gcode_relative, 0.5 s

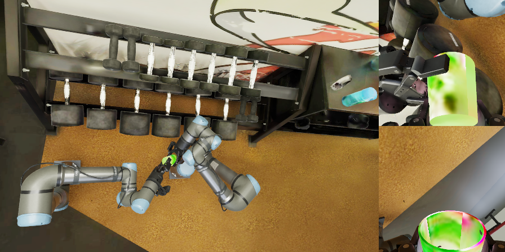R 41 -251 436, -68 44 -58, -73 -43 53, 64. L 44 -219 460, 69 -53 -49, -22 50 -84, 53. Camera 8 -8 1757, 18 -26 -95, -4 -97 26

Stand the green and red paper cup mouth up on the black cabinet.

T1 G91 G1 X0.0 Y0.0 Z0.0 A0.0 B0.0 C0.0 S23.3
T2 G91 G1 X0.1 Y0.1 Z0.1 A0.0 B0.0 C0.0 S83.9
